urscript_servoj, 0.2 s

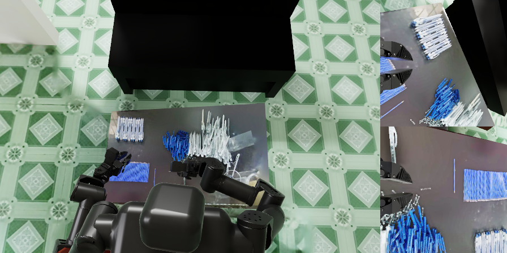R joints -26 -32 72 -112 7 54 40, 273 17 68, 1 45 -89, 100 4 3, 18. L joints 37 27 14 -133 8 47 -27, 317 290 149, 60 -30 -74, -45 -89 0, 16. Camera 80 -37 1467, 30 1 -95, 8 -100 1
servoj([-0.4540, -0.5571, 1.2528, -1.9502, 0.1143, 0.9354, 0.6986]) # right
rq_move(205) # right
servoj([0.6536, 0.4643, 0.2405, -2.3259, 0.1462, 0.8205, -0.4674]) # left
rq_move(213) # left

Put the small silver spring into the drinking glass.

servoj([-0.5080, -0.4700, 1.3151, -1.9005, 0.1478, 1.0232, 0.7267]) # right
rq_move(207) # right
rq_move(212) # left
